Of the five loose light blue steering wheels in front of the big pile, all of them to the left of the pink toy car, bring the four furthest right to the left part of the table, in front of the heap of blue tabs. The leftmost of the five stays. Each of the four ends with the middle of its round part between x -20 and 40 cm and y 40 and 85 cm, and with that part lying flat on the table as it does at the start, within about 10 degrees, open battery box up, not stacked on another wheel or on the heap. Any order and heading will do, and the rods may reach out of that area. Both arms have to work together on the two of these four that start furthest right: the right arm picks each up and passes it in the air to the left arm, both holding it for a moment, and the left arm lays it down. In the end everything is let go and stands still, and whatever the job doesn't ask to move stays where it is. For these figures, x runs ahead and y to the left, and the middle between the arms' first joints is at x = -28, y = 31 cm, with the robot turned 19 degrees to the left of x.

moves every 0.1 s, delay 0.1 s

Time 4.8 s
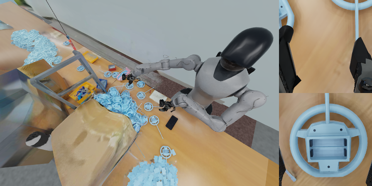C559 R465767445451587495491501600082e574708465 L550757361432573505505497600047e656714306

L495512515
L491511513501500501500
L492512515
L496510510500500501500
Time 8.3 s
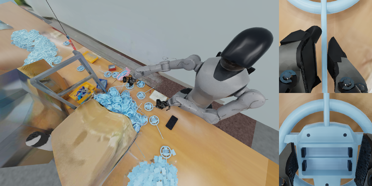C559 R466778445452588494490501599057e575710462 L547777372430571507505495600005e657720321

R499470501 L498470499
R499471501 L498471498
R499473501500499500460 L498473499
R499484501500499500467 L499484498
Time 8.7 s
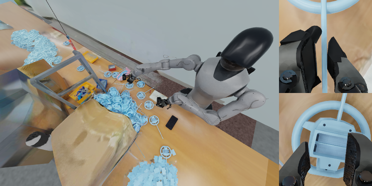C559 R466766444452588494489501599018e575708466 L547765372430571507505495600005e655718318

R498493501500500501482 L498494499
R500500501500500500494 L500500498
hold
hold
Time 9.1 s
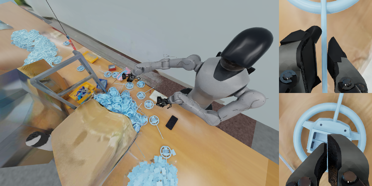C559 R466764445452587494489501599000e574707466 L547763372430571507505495600005e655717317

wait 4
R500501501500505500525
R500504502500509500525
R501506500499511500540
R501507499499511500534
R501507499500511500540
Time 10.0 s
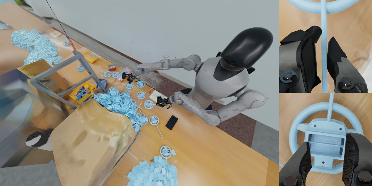C559 R466766447451587500503501600038e574708465 L547763372430571507505495600005e655717317

R500506499500511500534
R500514498500506500522
R500521497500501500509
R502524498
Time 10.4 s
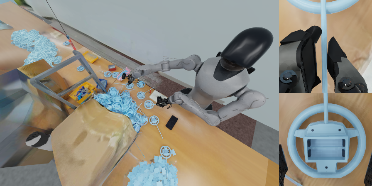C559 R465769447451587506514501599078e574710462 L547763372430571507505495600005e655717317

R502521499
R501516499
R501512498
R500510498
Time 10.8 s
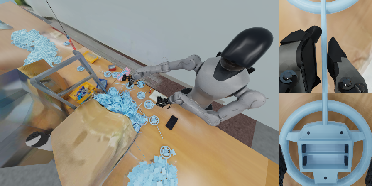C559 R466777447452587506514501599079e574712459 L547763372430571507505495600005e655717317

R500510499
R500506499500500500460
R500502498500500500460
R500500498500500500460
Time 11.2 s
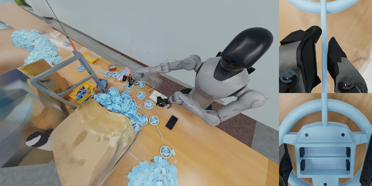C559 R466779447452587505514502599056e574713458 L547763372430571507505495600005e655717317

R500501499500500500460
R500501499500500500460
R500500499501500500460
R500491499
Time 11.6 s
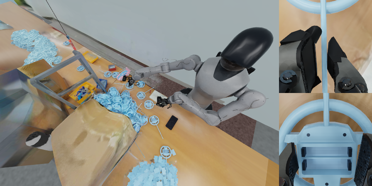C559 R466779447452587506514502599056e574713458 L547763372430571507505495600005e655717317

R500481499
R499472500
R499470501
R498472501
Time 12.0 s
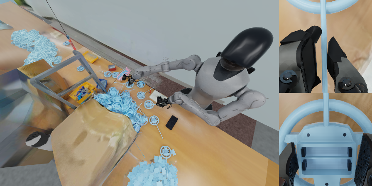C559 R466772446452588506514501599056e574711460 L547763372430571507505495600005e655717317

R498473501
R499484500
R499493500
hold
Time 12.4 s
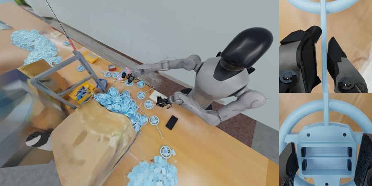C559 R466764446452587506514501599056e574709463 L547763372430571507505495600005e655717317

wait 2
R505495500500499500490 L509499492
R510490500500498500490 L519497485
R514486501500497501490 L526498480
R516485501500497501490 L528497480
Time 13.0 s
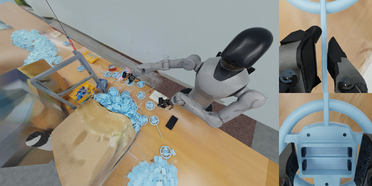C559 R469761446452587504511501599056e576708466 L553762367430571506504495600005e660718311

R517486501500497500490 L529498479
R516485501500497500490 L528499479e531507483
R516485501501497500490 L529500480e532507486
R516485500501497500490 L529500480
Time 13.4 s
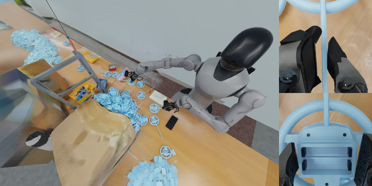C559 R476755446452587502507501600056e581707472 L564761358430571506505496600005e671720302

R517486499500496500490e511490517 L528500479
R517486498500495500490e512489518 L528501478
R518487499501494501490 L528501479
R518488496501494500490 L528501479
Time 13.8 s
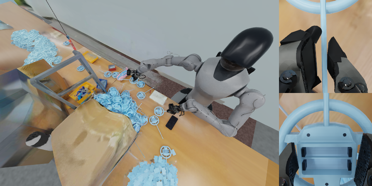C559 R482749445451587499502502600056e585705477 L574762350430571506505496600005e682720296

R519490494500493500490 L528500479e535497489
R519490492500492500490e512492513 L528500479e536495490
R520493491500491500490e512490514 L529501479
R518494491501490500490 L528501479
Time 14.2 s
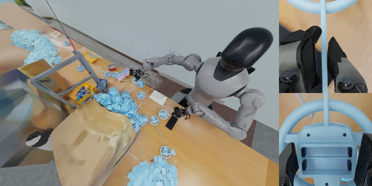C559 R489745442452587494491502600056e590703481 L585762342430571506505496600005e695717290

R518495489501490500490 L528501478
R518496488500490500490 L528501478
R518498487500489500490e511492510 L529501478
R518499486500489500490e509489511 L529501478
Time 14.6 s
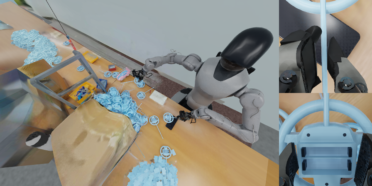C559 R497743436453587486475502597056e594702484 L598762332430571507505495600005e710710284

R518500486501488500490 L529501478
R517500485500488500490 L529501478e534479496
R516501485500488500490 L529501478e533477497
R516501485500488500490e506492507 L529501478
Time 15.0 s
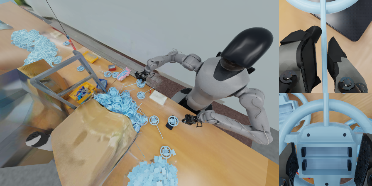C559 R503743430456587480460501592056e597699486 L607762324429570507505495600005e721702282

R516501484500489500490e505490507 L529501478
R516501485501488500490 L529501478
R516500484500488500490 L529502478
R516500485500488501490 L529502478
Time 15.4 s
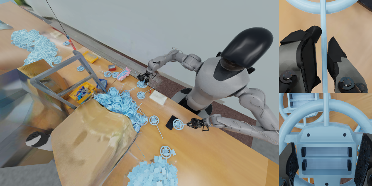C559 R511743423461588472444501583056e599697488 L620762314429570507505495600005e733688279

R516501485500488500490 L528505479
R516501484500488500490e501491505 L528507479
R516501484500488500490e500490505 L527514479
R517501485500488500490 L526519480
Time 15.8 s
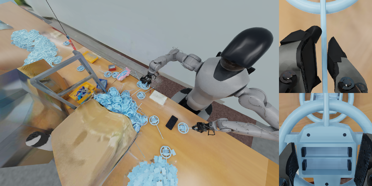C559 R516743417465587466432501573056e600696489 L629764307429570507505495600005e737677278

R516500484500488500490 L523526484
R516500484500488500490 L519530487
R517501483500488500490 L512524492
R517502483500488500490 L506517497
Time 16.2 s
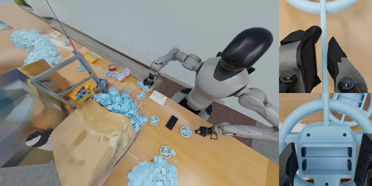C559 R524743410472587460419501559056e599694490 L637774300430571506504496600005e739675278

R517501483500488500490 L501512500
R517501484500488500490 L500511502
R518501484500487500490 L500506502500500500540
R518502483500487499490 L500502502500500500540
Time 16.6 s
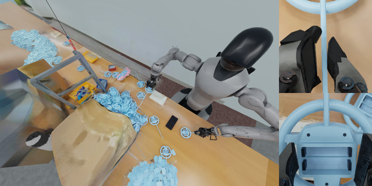C559 R530743403479587456410501544056e597692490 L638778300430571506505496600013e738678279

R517502483500488499490 L500499501500500500533
R517501484500488500490 L500499502501500500513
R517500483500488500490 L500487501
R517500483500487500490 L500475501
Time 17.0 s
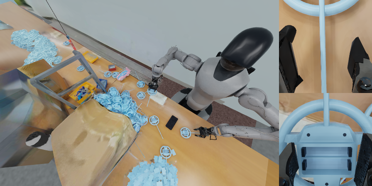C559 R536744398486587453405501530056e595691490 L638777300430571506504496600045e738677279

R517500483500487500490 L495467502499502501500
R517500483500488500490 L492466505499504501500
R517501483500488500490 L486468509500506500500
R517501483500487500490 L481471511500507500500
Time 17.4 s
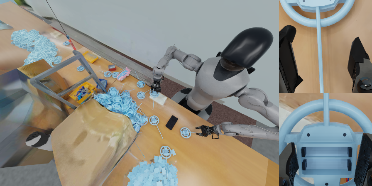C559 R543744391494587452401501514056e590688489 L636765302430571509508496600045e739669278

R517500483500487500490 L478472512500508501500
R516500483500487500490 L478472513500508501500
R516500484500487500490 L477472514500508502500
R516501485500488500490 L476471515500508502500
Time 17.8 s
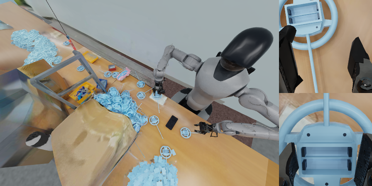C559 R550744385503587451400501496056e583683487 L629755307432572516519496598045e738669277

R516501484500488500490 L476473515500509501500
R517501484501487500490 L474473516500510501500e492525500
R516501485501487501490 L473475516500510502500e488532500
R516501486501487501490 L472477517501510502500
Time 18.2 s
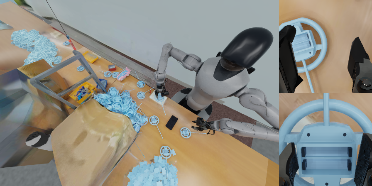C559 R556744378512587452402501479056e574676483 L621745314435572525532496595045e735676276

R516501486501487500490 L472480518501511501500
R516501486501487500490 L470480517500511502500
R514502488501489501490 L469483518500512502500
R514503490501490500490 L469486519501513501500
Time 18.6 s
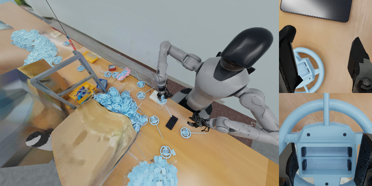C559 R564744371520587455408501461056e565664475 L610737322440571537549496587045e723690275

R508503494501494500490 L469489520501514501500
R502502499 L469490520500514501500
L469493521500514501500
L468494521501514501500
